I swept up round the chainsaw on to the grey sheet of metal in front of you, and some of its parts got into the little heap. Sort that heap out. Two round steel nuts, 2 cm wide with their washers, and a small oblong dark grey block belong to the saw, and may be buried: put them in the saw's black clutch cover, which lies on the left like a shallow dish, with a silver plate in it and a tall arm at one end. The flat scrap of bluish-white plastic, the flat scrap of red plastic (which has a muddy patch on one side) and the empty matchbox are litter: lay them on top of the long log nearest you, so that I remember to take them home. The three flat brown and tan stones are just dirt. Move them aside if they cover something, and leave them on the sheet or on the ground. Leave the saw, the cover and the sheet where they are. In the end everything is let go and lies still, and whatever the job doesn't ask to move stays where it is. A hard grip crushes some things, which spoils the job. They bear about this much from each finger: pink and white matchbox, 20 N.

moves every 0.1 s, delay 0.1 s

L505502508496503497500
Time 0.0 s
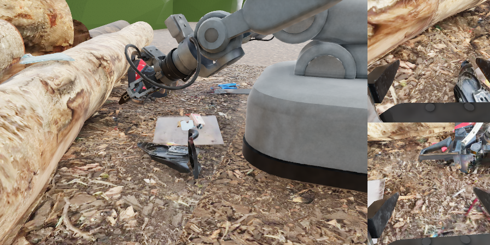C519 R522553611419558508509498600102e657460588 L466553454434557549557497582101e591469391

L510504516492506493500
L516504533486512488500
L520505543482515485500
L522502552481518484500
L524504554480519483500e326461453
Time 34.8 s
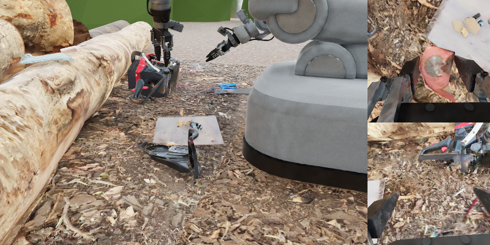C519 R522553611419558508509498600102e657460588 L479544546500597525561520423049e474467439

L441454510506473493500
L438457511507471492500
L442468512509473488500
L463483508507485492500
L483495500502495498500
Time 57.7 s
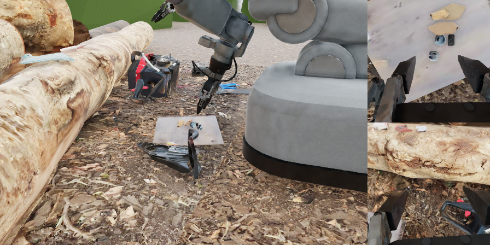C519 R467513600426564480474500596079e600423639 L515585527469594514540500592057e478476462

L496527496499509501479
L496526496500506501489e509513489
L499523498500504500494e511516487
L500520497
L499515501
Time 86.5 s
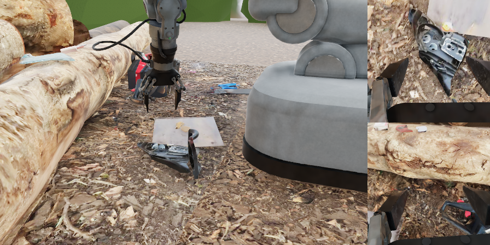C519 R467512600426564480474500596079e600423639 L484568475494597521596500526080e484430395

done
